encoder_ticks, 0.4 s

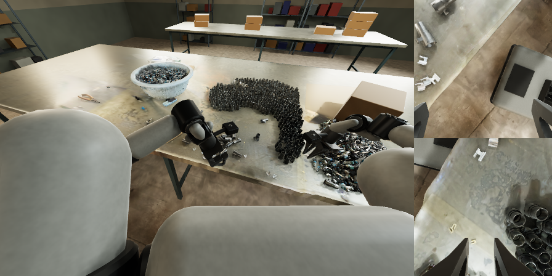R joints 2 81 4 -108 5 -15 -83, 433 -359 132, -8 34 -94, 97 25 0, 22. L joints -27 43 -43 -140 27 83 -20, 404 22 171, 16 -38 -91, -92 -39 0, 89. Torso joints 702. Base. Camera 61 61 610, 70 0 -71, 0 -100 0
2073,2970,2093,824,2103,1877,1106,22,1743,2532,1560,453,2360,2991,1816,89,702,0,0,2048

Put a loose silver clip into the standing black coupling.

2074,2970,2093,824,2103,1878,1106,23,1743,2532,1561,453,2360,2991,1816,89,702,19,-5,2058
